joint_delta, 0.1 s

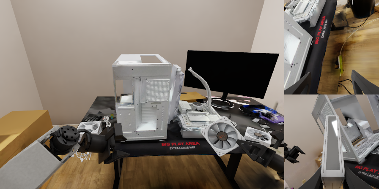R joints -1 -45 -3 98 -78 -21 48, 591 -328 187, 54 79 29, 80 -38 -47, 25. L joints 28 52 -24 -118 18 31 51, 559 123 193, 41 -75 -52, -89 -21 -41, 59. Torso joints -486. Base. Camera 146 59 572, 93 0 -38, -1 -100 0

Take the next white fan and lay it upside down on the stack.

R485498514504544504534475 L517475488518518509520501 B500500500
